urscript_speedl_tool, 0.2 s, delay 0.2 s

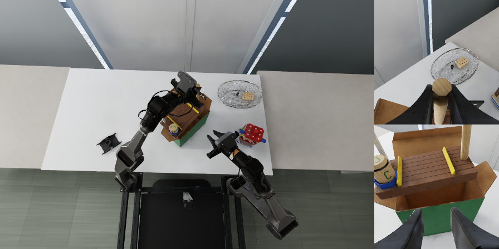R 134 736 200, -54 48 70, 79 1 61, 29. L 60 645 384, 61 48 62, 71 0 -70, 17. Camera 1108, 3 95 32, 100 -3 0

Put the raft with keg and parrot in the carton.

speedl(in_tool([0.000, 0.000, 0.000, 0.00, 0.00, 0.00]), a=5) # right
rq_move(177) # right
speedl(in_tool([0.000, -0.002, 0.030, 0.00, 0.00, 0.00]), a=5) # left
rq_move(255) # left
